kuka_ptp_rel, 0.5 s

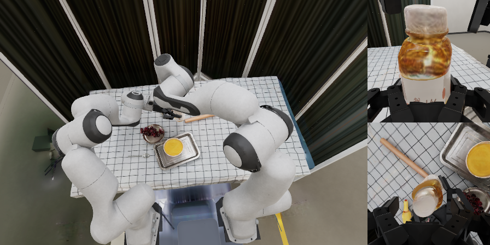R joints 5 13 27 -108 -16 116 127, 534 20 265, 5 -15 -99, -73 67 -14, 81. L joints 36 42 -41 -113 -52 112 92, 532 11 170, -22 -95 -24, -97 23 0, 58. Camera -85 18 1167, 48 -2 -88, -7 -100 -2

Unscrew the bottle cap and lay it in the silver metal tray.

R: PTP_REL {A1 0.13, A2 -0.08, A3 -0.02, A4 0.05, A5 0.05, A6 -0.11, A7 0.02}
R: GRIP(10.7)
L: PTP_REL {A1 -0.17, A2 -0.32, A3 0.12, A4 -0.15, A5 0.28, A6 0.11, A7 -0.21}
L: GRIP(18.8)
